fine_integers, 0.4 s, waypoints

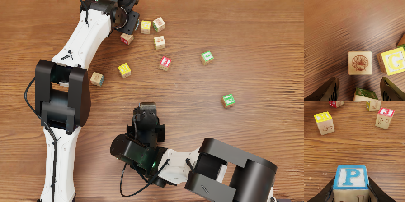R 286 39 34, 90 2 -44, 2 -100 -1, 29. L 572 85 61, 45 -22 -87, -43 -90 1, 40. Camera 33 25 893, 31 -1 -95, -2 -100 0
28648,3919,3407,-26492,-168,-16539,2877,57186,8543,6139,28488,-6491,7631,3971

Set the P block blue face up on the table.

29084,3768,3667,-26516,-68,-16771,1732,57210,8539,6146,28484,-6489,7650,3958
